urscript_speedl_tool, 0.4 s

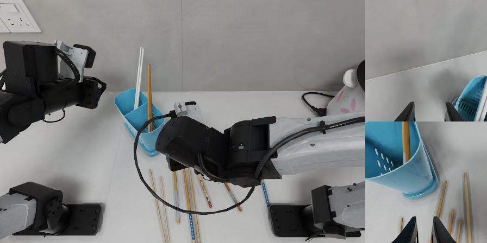R -19 442 236, -41 71 58, 91 23 35, 16. L -226 386 379, 21 58 78, 97 1 -26, 28. Camera 572, -1 83 56, 100 1 0

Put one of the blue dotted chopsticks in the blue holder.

speedl(in_tool([-0.122, 0.015, 0.087, -0.44, -0.79, 0.20]), a=5) # right
rq_move(214) # right
speedl(in_tool([0.000, 0.000, 0.000, 0.00, 0.00, 0.00]), a=5) # left
rq_move(182) # left
